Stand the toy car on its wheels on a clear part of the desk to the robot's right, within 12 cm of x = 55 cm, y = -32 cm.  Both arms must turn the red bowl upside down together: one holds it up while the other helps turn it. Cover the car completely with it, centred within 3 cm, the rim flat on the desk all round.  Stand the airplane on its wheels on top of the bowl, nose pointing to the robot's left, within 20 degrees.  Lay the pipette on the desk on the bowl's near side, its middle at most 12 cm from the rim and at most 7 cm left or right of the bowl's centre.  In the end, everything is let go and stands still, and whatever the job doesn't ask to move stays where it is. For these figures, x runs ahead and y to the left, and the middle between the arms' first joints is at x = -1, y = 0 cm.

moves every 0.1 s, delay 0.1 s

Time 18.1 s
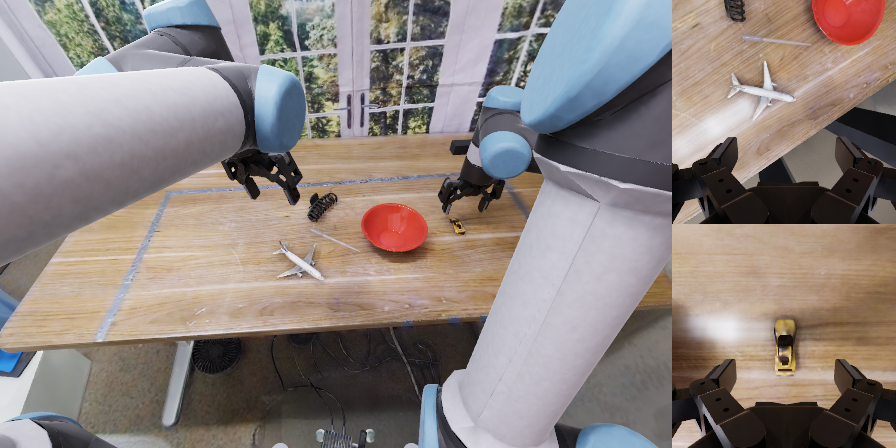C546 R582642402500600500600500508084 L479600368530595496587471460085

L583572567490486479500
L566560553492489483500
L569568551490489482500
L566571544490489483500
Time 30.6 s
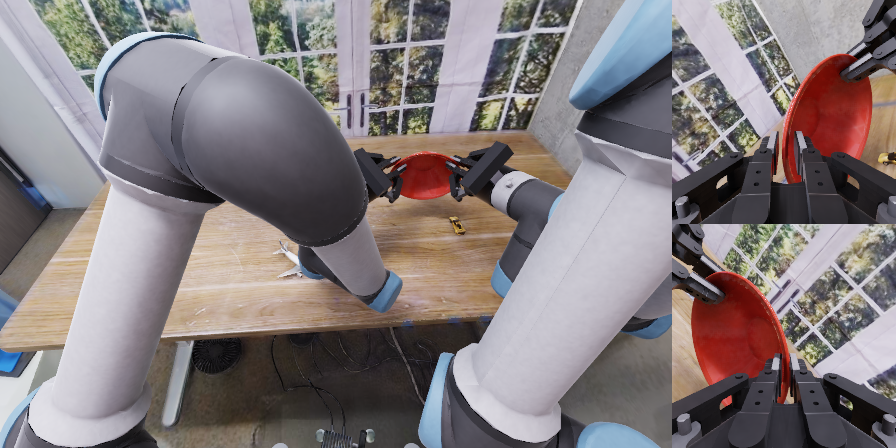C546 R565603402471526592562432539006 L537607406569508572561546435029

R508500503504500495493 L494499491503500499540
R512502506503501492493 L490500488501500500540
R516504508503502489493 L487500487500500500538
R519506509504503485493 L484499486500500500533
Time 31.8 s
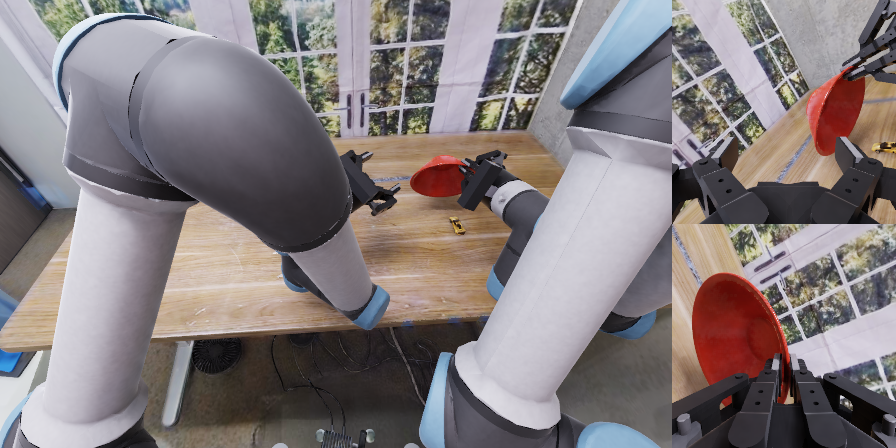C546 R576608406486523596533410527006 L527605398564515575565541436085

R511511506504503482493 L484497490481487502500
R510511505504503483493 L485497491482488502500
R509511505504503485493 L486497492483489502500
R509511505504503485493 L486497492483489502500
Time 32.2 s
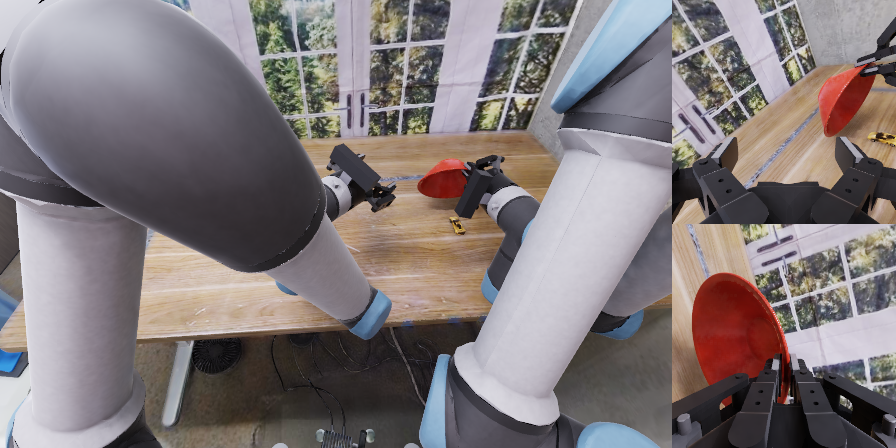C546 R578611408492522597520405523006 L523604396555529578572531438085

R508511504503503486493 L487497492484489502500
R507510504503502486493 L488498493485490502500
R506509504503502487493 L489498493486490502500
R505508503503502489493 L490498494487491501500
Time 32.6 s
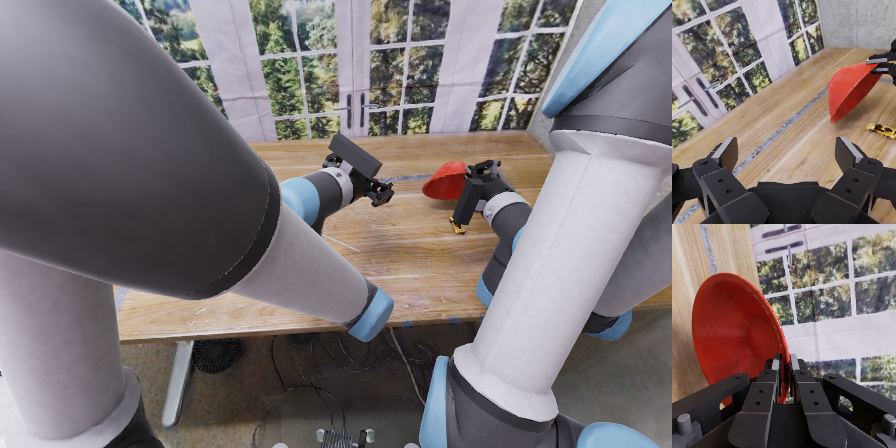C546 R580614408497520598510403520006 L520604395548540578577524441085

R505508503502501492493 L490498494488492501500
R504507503502501493493 L491498495489493501500
R504507503501501495493 L492498495490494501500
R504506503501501495493 L493499495491494501500
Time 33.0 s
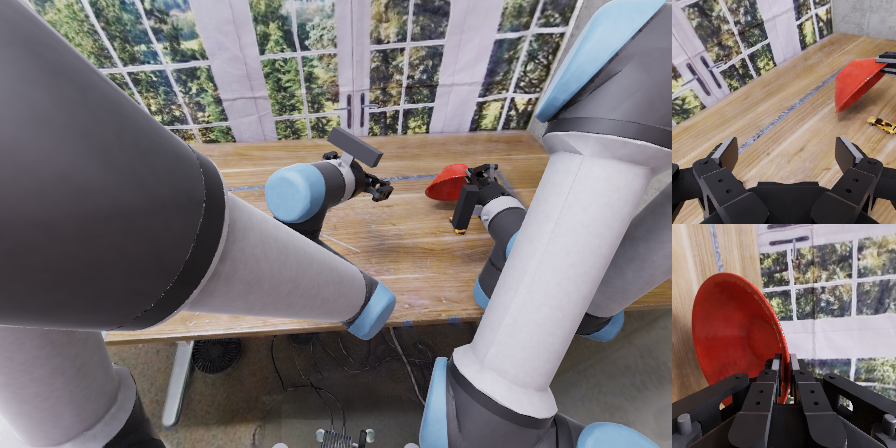C546 R581616409499518598504402518006 L518603394543548577580519444085

R503505502501501496493 L493499496492495501500
R503504502501501496493 L495498496494495501500
R502503502 L495498497494496501500
R502503502 L496497497495496501500
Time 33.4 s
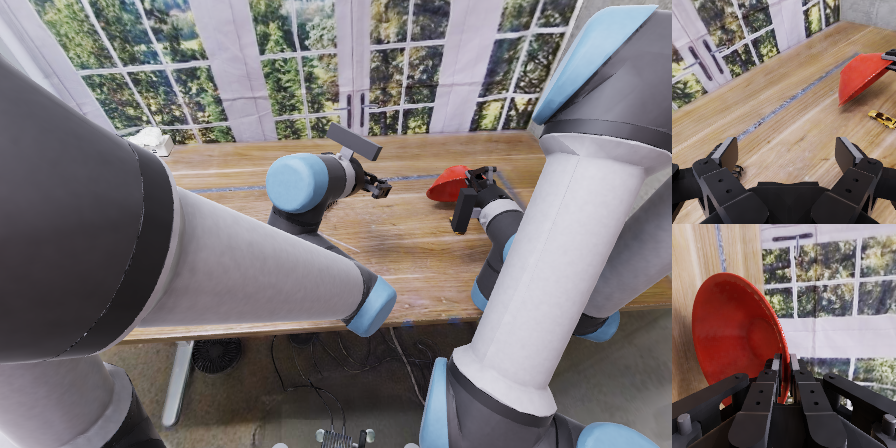C546 R582618409501518598501402518006 L516603393539553575582516446085

R502502502 L496497498495496501500
R502502502 L497497498495496500500
R502501502 L497497498495497500500
R502501502 L497497498495497500500
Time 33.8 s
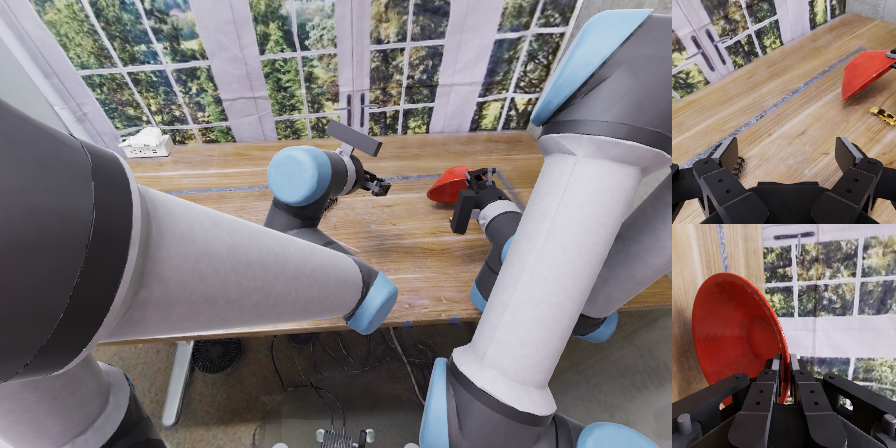C546 R582619409501518598501402518006 L515603392536557574584514448085

R502501501 L497497498495497500500
R502501501 L496497498495497501500
R502501501 L496497498495496501500
R502502501 L496497499496496501500
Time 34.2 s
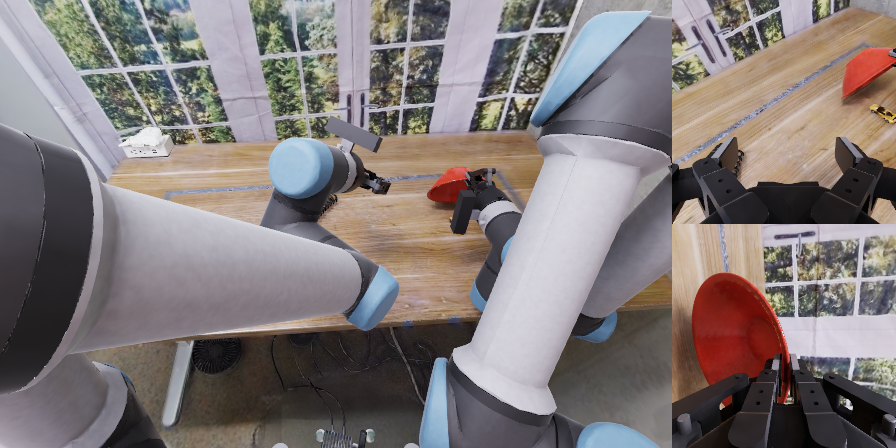C546 R582619409501518598500402518006 L515603392534560572585512449085

R501502501 L496497499496496500500
L497497499497497500500
L498497499
L499498499
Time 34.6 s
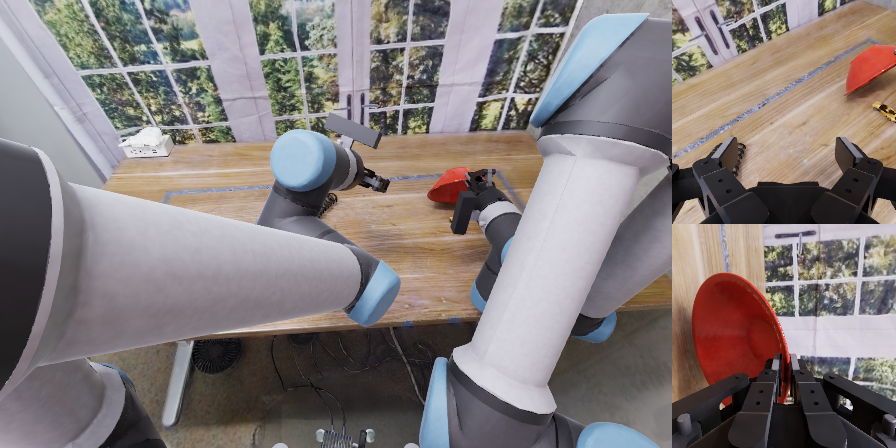C546 R582619409501518598500402518006 L514603392532563571587511451085

L500498500
L500498500
L500498500
hold
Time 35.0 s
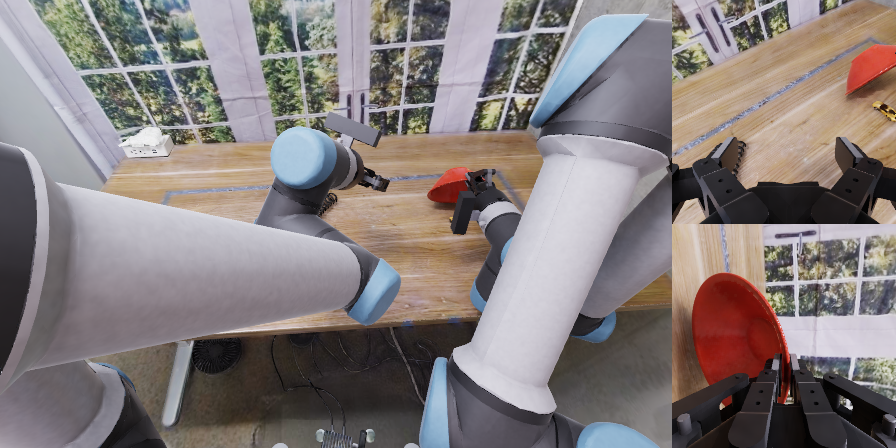C546 R582619410501517598500402517006 L513602391532563571587511452085

hold
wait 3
R500503499500501500493 L499500499498499500500
R500506498501503500493 L497500498496498501500
R500506498501503500493 L493501496494497501500
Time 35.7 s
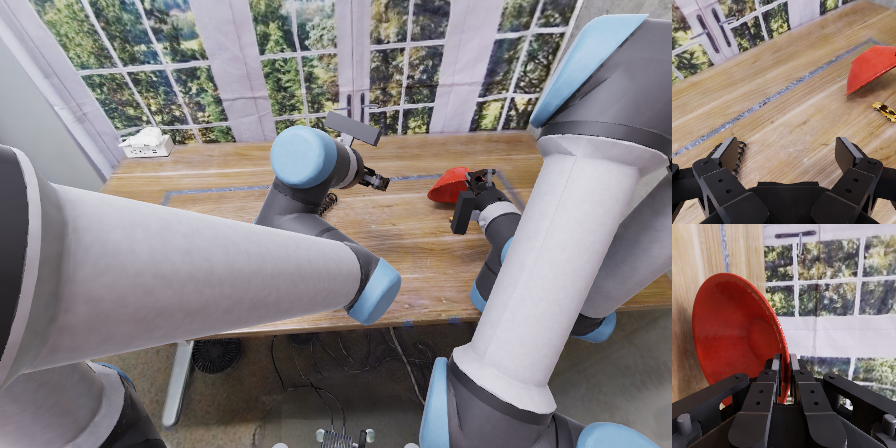C546 R582620409501517598500402517006 L513602391531563571587511452085

R500506498 L490501495493496501500
R500505496499502500514 L485501493492495501500
R500504494 L481501492492495501500
R500504490496500500513 L479500491492494501500
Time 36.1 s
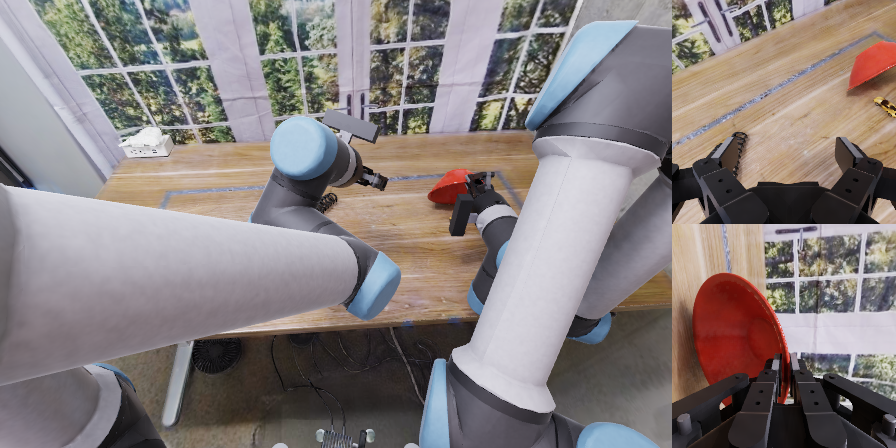C546 R583621409504517598500401517006 L511602390528568568589509454085

R499504486494500500513 L478500490492494501500
R499505483492499501513 L477500490492494501500
R499505481491499501509 L476501489492494500500
R499507481490499501521 L476501489492495501500
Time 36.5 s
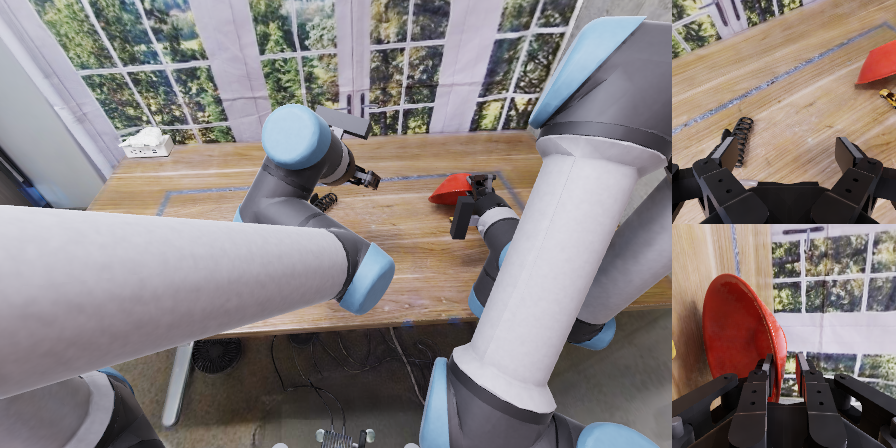C546 R582622406503522597500402522020 L506602388525572565591506458085

R500508481490499501521 L475502488492495501500
R500510482489500500524 L475502488492495501500
R500512483489500500523 L475502488492494501500
R499514485489500500525 L475502488491494501500
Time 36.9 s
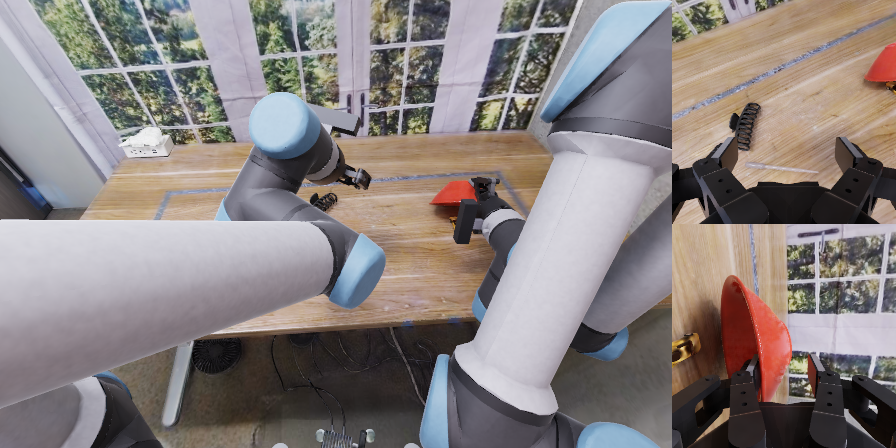C546 R583624401502530595501405530041 L501601385522576561592504462085

R499516487489499500523 L475503488491494501500
R499518490489499501523 L476502488491494501500
R500519492489499501522 L476501488492495501500
R500520494490499501520 L476500489492495501500
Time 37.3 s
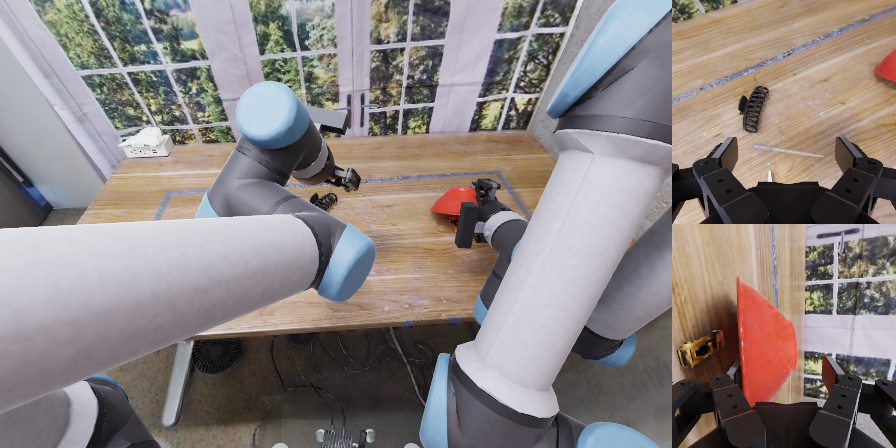C546 R582629399502539592501408539065 L495602382518581556594502466085

R500520495490500500519 L476500489492495501500
R500520495491500500510 L476499489492494501500
R500520495492500500509 L477499489492494501500
R499520494493500500500 L477499489492494500500
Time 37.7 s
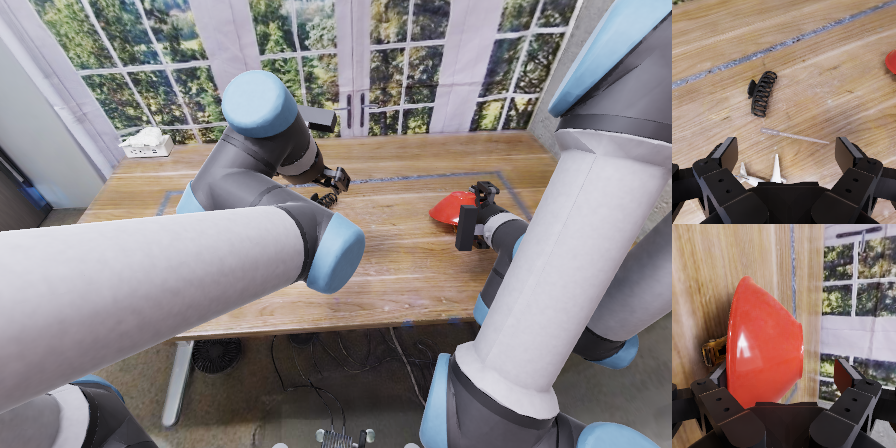C546 R583634398501546589501411546084 L490602379515584552595501470085

R499520494493500500500 L477498489492494500500
R499521494493499500500 L477498489492494500500
R499522494493499500500 L477498489492495501500
R499522495493499500500 L477498489492495501500
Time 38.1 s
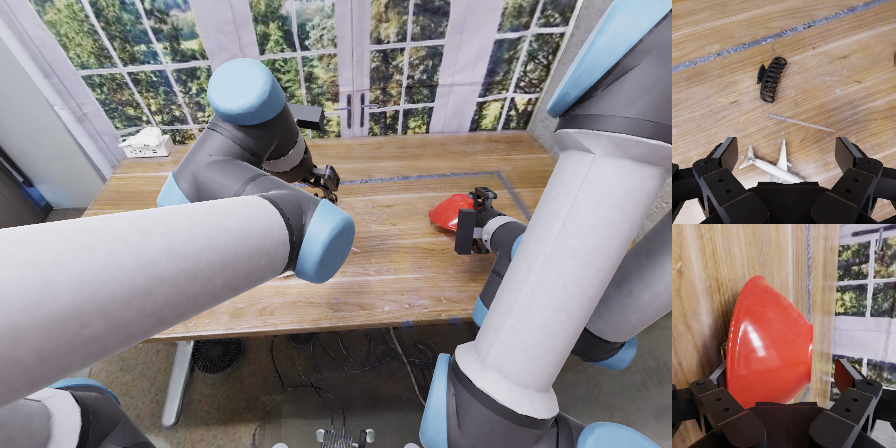C546 R583638396501551586500414551084 L484601377513588547597499474085

R499523495493500500500 L477498489492495501500
R499520496493500500500 L477497489492494501500
R499518497494500501500 L477497489492494501500
R499513496496500501500 L477497489492494501500
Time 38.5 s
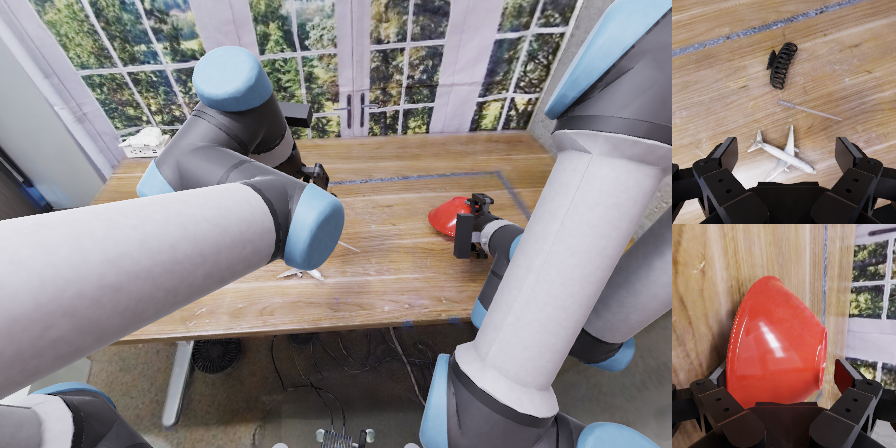C546 R582643395501555583500417555084 L479601374510591541598499478085

R499508494497500500500 L477497489492494501500
R499505492 L477497489492494500500
R500503490 L477496489492495500500
R500502487 L477496489492495500500
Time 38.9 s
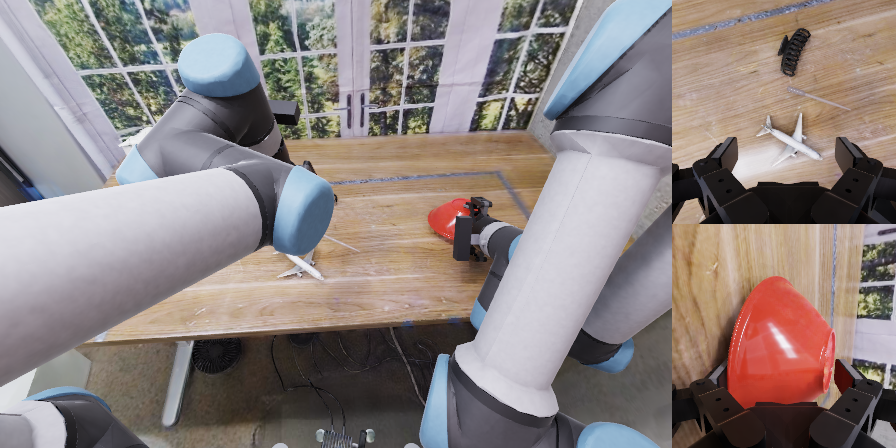C546 R582644394501557582500418557084 L474600371508593535599498483085

R500502484 L477495489492495501500
R499501481 L477495489492494501500
R499501479 L477495489492494501500
R499498481 L477494490492494501500
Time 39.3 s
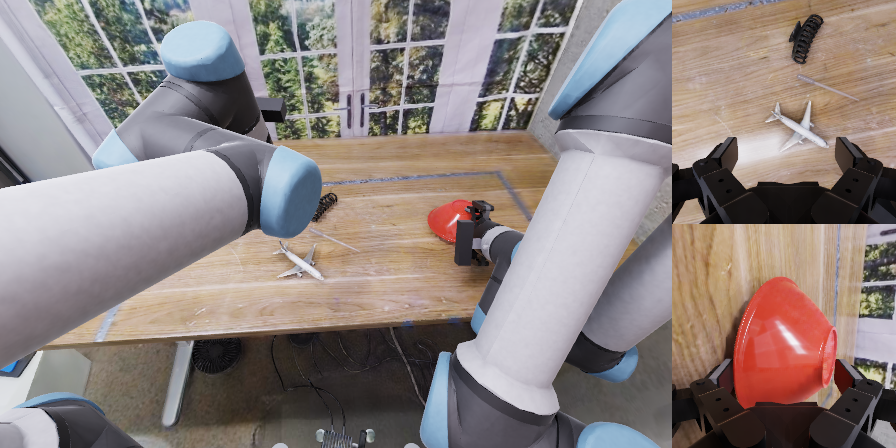C546 R582645391501557582500418557084 L469599368506595529599498488085

R499495484 L478494490492494501500
R499492487 L478493490492494500500
R499490489 L478492490492495500500
R499486491492500501500 L478492489492495500500
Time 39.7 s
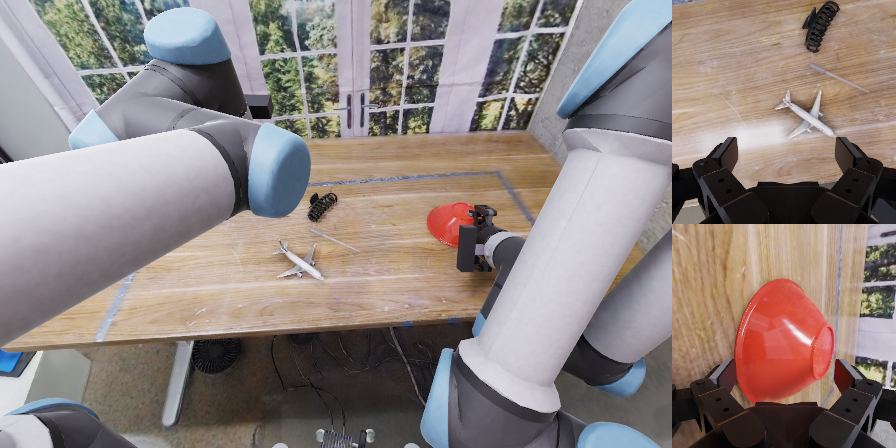C546 R582643387501557582500418557084 L463597366504597523600498492085

R499483493484500501500 L478491489492495501500
R499480495477500501500 L479490490492495501500
R499478495472500500500 L479489490492494501500
R499476495469500500500 L480488490492494501500
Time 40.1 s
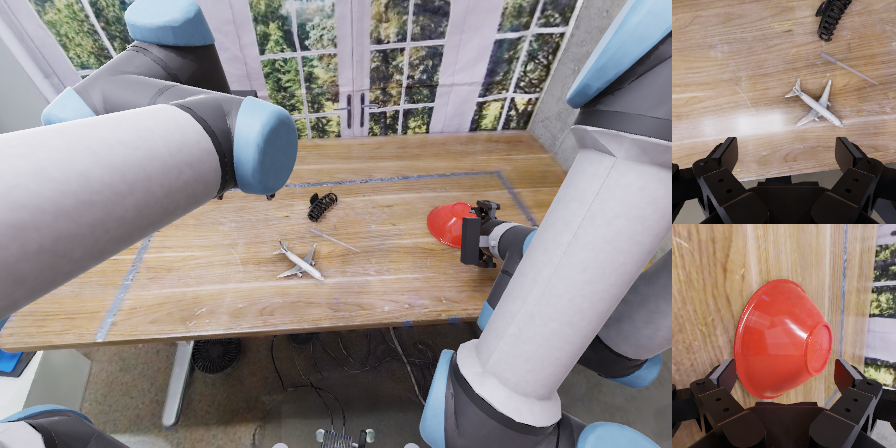C546 R583640386500568574501426568084 L458595363502599517600498497085

R498475494468500500500 L481487490492494501500
R498474494468500500500 L482486491492494501500
R498473494467500500500 L482485492492494501500
R498473494467499500500 L484484493492494500500
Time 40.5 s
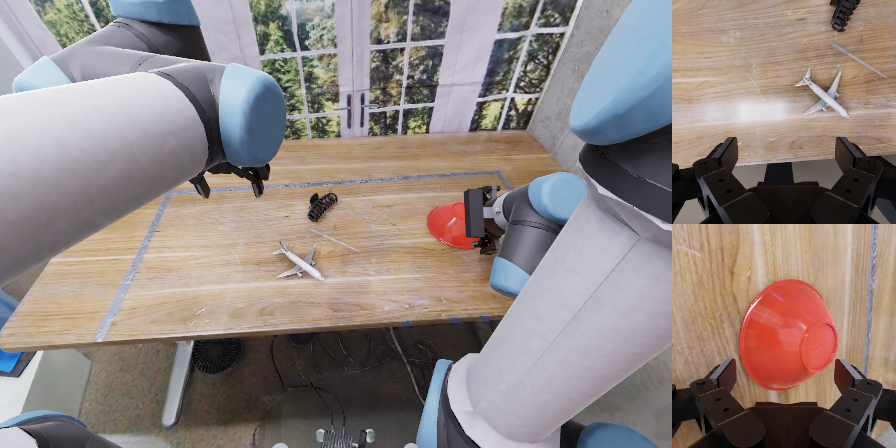C546 R583635385500585553501447585084 L454591361501599511600499502085

R498473494467499500500 L486483493491495500500
R498473494467499500500 L488481495491495500500
R498473494467500500500 L491480496491495501500
R499477495474500500500 L494485497493496501500
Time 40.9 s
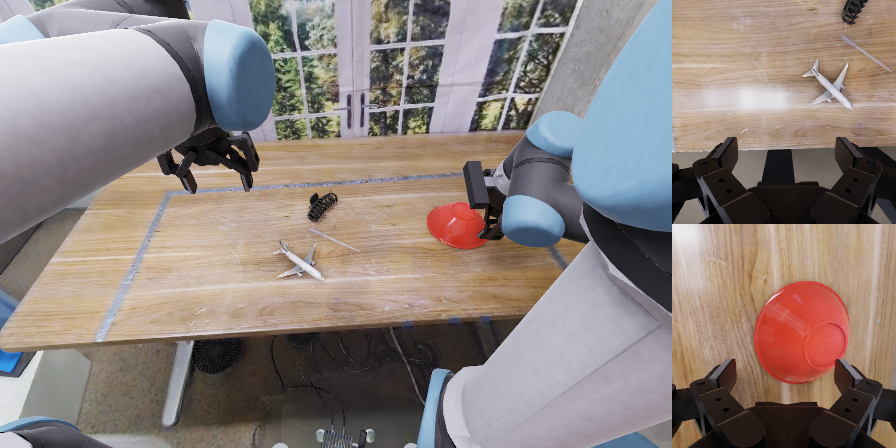C546 R582629384500596528500472596084 L451587359501600504600499506085

R499482496480500500500 L496490498495497501500
R499487496486500500500 L497495499497498500500
R499492497490500500500 L498499500
R499494498492500500500
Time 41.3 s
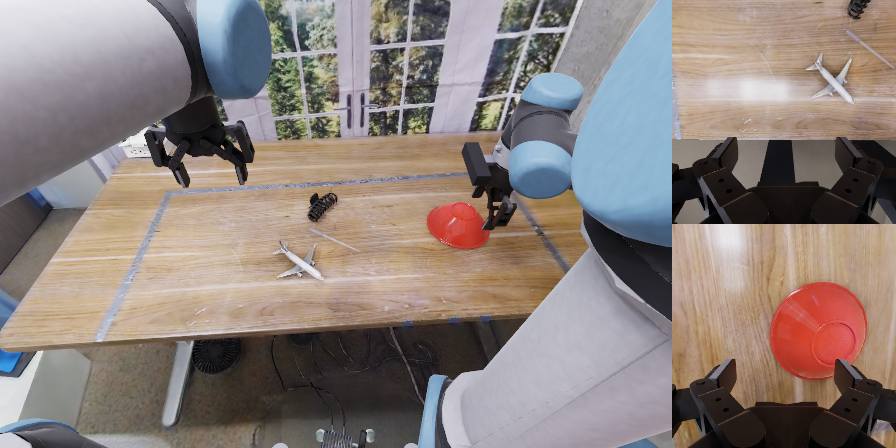C546 R582625384500599512500488599084 L450584359500600500600500508085

R499495498493500500500 L499502501
R499496499494500500500 L500502501
R500496499494500500500
R500496499494500500500
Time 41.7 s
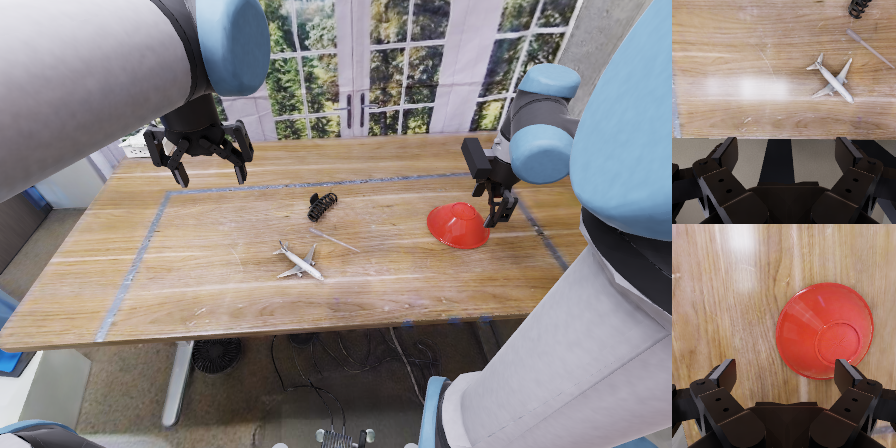C546 R582623383500600507500493600084 L450584359500600500600500509085

R500496499494500499500
R499496499494500499500
R499497499495500499500
R499498499496500500500
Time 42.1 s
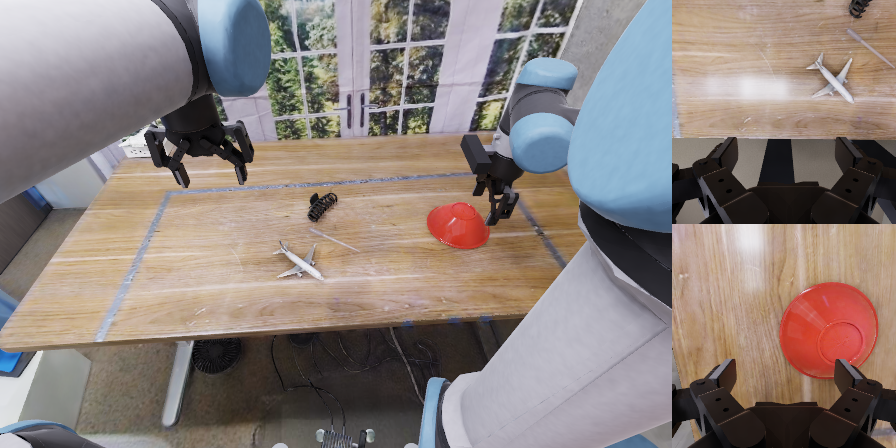C546 R582622383500600502500498600084 L450584359500600499600500509085

hold
hold
hold
hold
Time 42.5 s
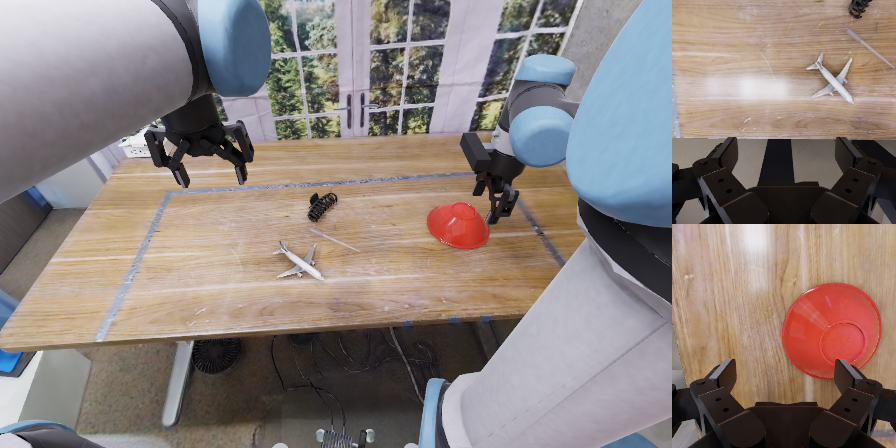C546 R582622383500600500500500600084 L450584359500600500600500509085

hold
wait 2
R498501501
R493502502500502500500
R485503503500504500500
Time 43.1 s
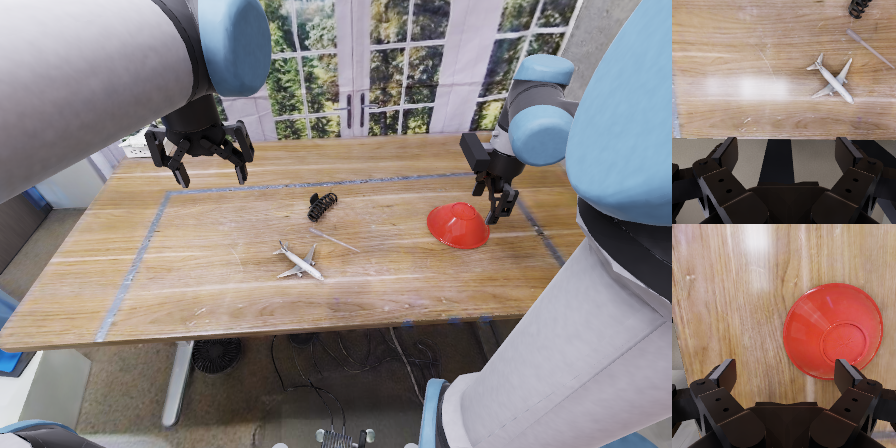C546 R582622383500600500500500600084 L450584359500600500600500508085

R474505505500506500500
R462507507501508500500
R451509508501511500500
R440512508501513500500
